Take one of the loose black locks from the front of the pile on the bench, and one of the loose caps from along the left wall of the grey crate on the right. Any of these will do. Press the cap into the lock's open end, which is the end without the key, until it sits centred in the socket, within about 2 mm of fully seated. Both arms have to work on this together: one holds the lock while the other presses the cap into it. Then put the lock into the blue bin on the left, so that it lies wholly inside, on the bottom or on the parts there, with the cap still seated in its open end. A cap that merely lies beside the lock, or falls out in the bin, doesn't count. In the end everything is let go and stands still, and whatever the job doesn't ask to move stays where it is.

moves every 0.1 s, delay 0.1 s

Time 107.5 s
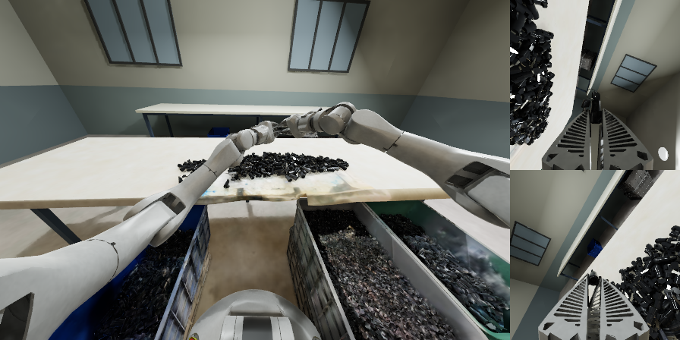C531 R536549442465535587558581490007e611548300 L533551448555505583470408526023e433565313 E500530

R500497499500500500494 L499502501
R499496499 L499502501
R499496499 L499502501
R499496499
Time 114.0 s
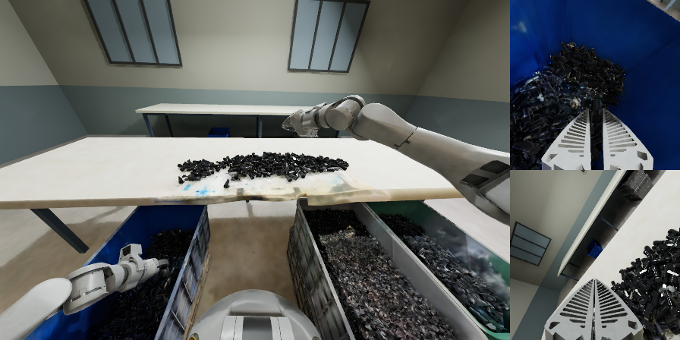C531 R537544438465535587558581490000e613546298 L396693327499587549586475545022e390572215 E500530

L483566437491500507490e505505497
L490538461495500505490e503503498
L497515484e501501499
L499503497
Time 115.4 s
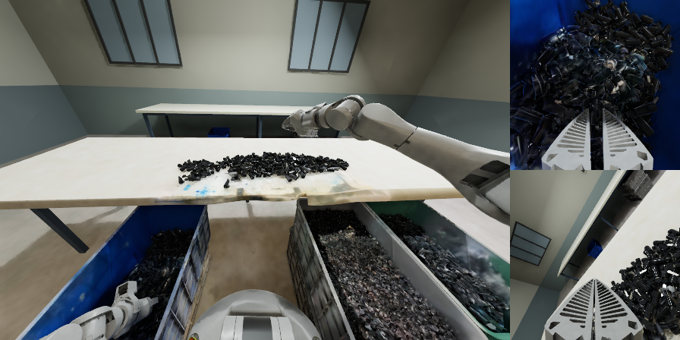C531 R537544438465535587558581490000e613546298 L391713309492591541588486546022e391574214 E500530

L501502501
L502503501
L502503502
L500500500
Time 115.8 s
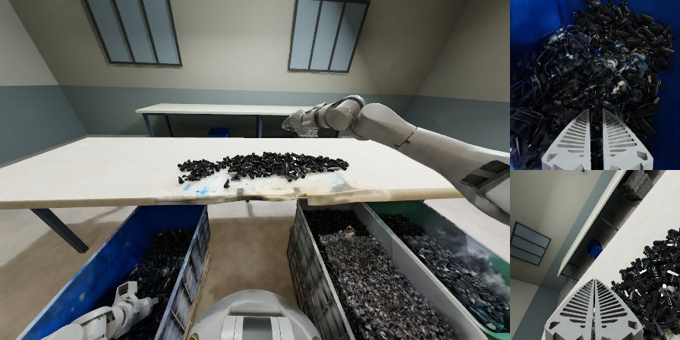C531 R537544438465535587558581490000e613546298 L391714310492591541588486546022e391575215 E500530

L500500500
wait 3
L501500501500500500522
L501500500500500500522
L501500500500500500520
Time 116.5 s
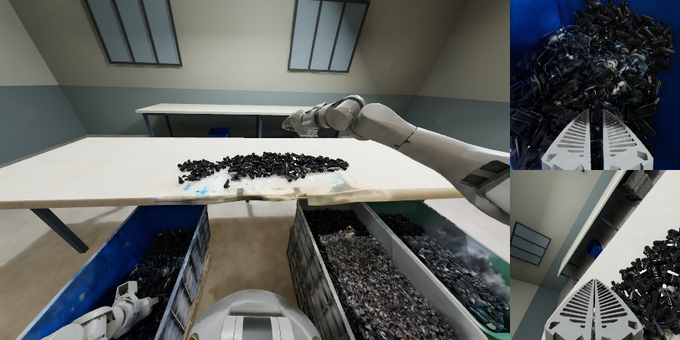C531 R537544438465535587558581490000e613546298 L391714310492591542587486546039e391575215 E500530

L501500499500500500505
hold
hold
hold
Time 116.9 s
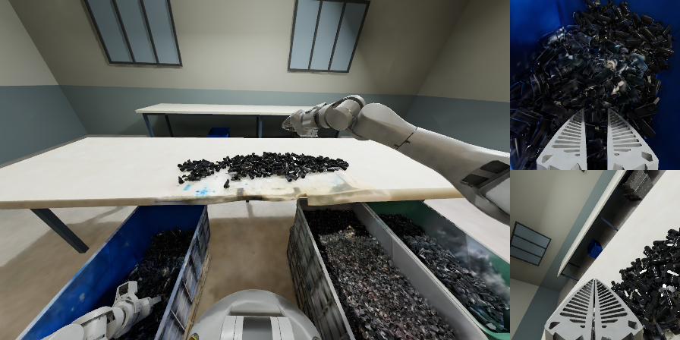C531 R537544438465535587558581490000e613546298 L391714310492591542587486546043e391574214 E500530

L500478499
L500456498
L503447493
L505449487
L505450484
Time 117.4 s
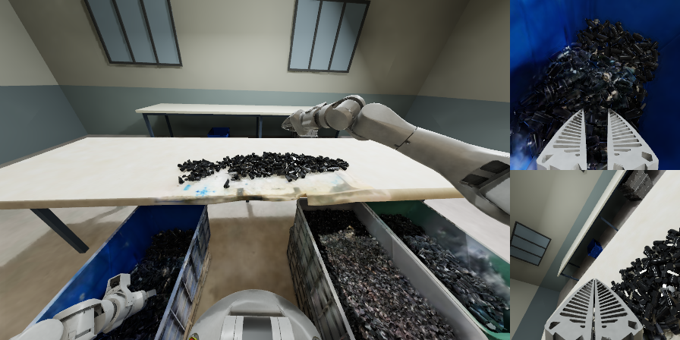C531 R537544438465535587558581490000e613546298 L390696310491590543587486547043e389565208 E500530

L506450482
L506450478
L506450475
L506472481
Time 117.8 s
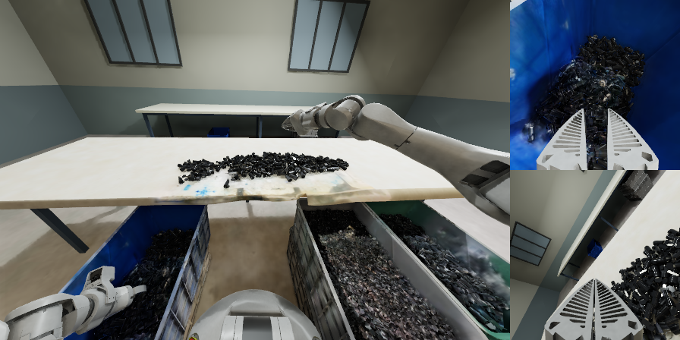C531 R537544438465535587558581490000e613546298 L390674306491590543588486546043e388553199 E500530

L505495489
L502501497
hold
hold
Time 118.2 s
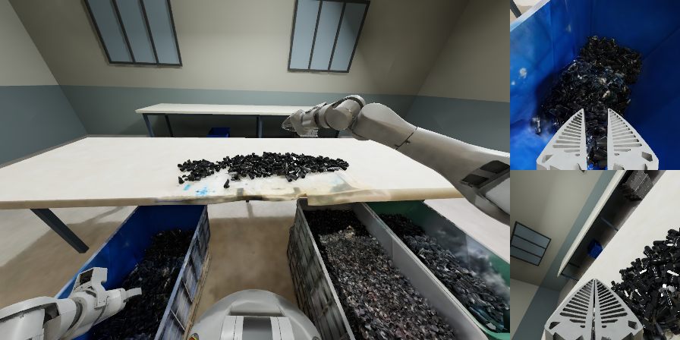C531 R537544438465535587558581490000e613546298 L391670302492590542588487546043e389548195 E500530

hold
hold
hold
hold
hold
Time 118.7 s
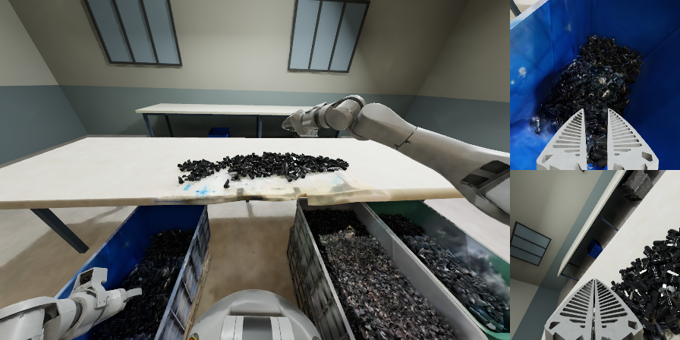C531 R537544438465535587558581490000e613546298 L391670302492591542588486546043e389548195 E500530

hold
hold
hold
hold
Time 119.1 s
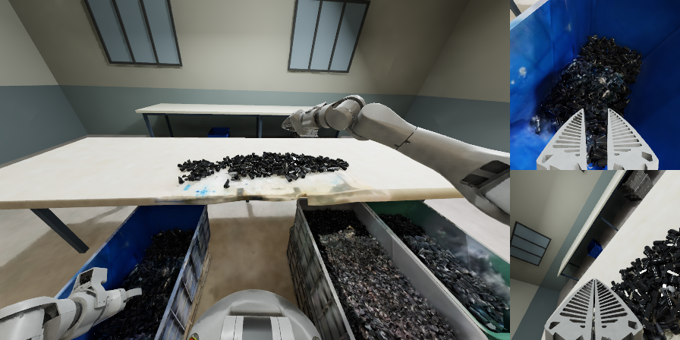C531 R537544438465535587558581490000e613546298 L391670302492591542587486546043e389548195 E500530

hold
hold
hold
hold
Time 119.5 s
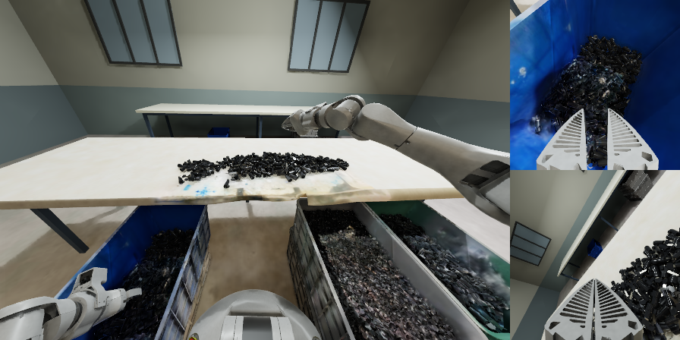C531 R537544438465535587558581490000e613546298 L391670302492591542587486546043e389548195 E500530

hold
hold
hold
hold
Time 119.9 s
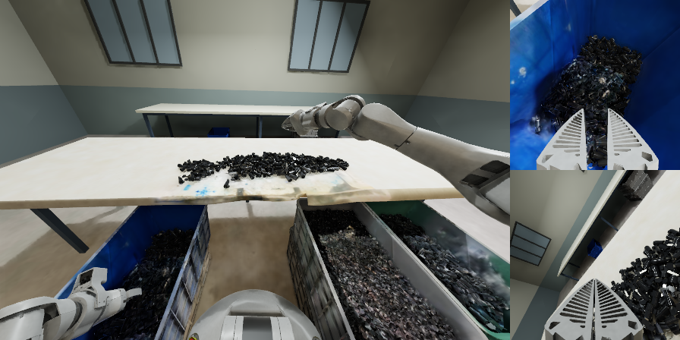C531 R537544438465535587558581490000e613546298 L391670302492591542587486546043e389548195 E500530

done
